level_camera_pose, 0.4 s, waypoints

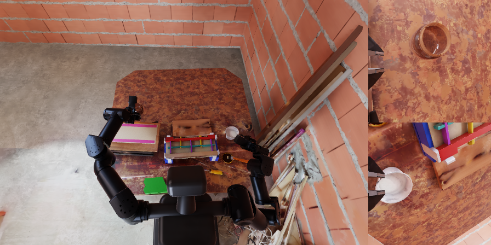R 349 1156 538, -28 69 67, 44 -53 72, 17. L -339 1186 722, 3 88 48, 100 2 -10, 17. Camera 1328, -1 87 50, 100 1 0
R587789384472569567544447572017 L415796431503588548600502490017

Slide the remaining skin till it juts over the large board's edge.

R587789384472569567544447572018 L407800427501591542600501495018
